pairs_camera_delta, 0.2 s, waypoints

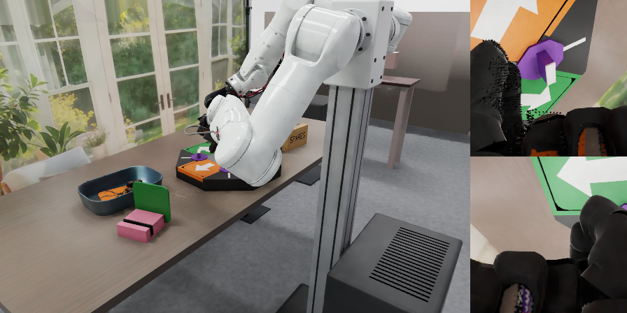R -77 -127 1361, 2 98 17, 100 -2 2, 0, tips 6 -150 186, 8 -140 173, 0 -131 118, 8 -123 102, 20 -127 101. L -71 -23 1218, 0 92 39, -44 -35 82, 0, tips -13 156 183, -5 147 171, -19 132 96, -3 134 89, 8 132 78. Camera 550, 0 -92 -38

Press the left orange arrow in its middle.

R: position x=-15 y=+16 z=+4 rotation rx=-0.9 ry=-2.1 rz=-0.3 thumb thumb_x=+0 thumb_y=+0 thumb_z=+0 middle middle_x=+0 middle_y=+0 middle_z=+0 ring ring_x=+0 ring_y=+0 ring_z=+0 little little_x=+0 little_y=+0 little_z=+0 | L: position x=-14 y=+15 z=+5 rotation rx=-0.4 ry=+1.4 rz=+0.6 thumb thumb_x=+0 thumb_y=+0 thumb_z=+0 middle middle_x=+0 middle_y=+0 middle_z=+0
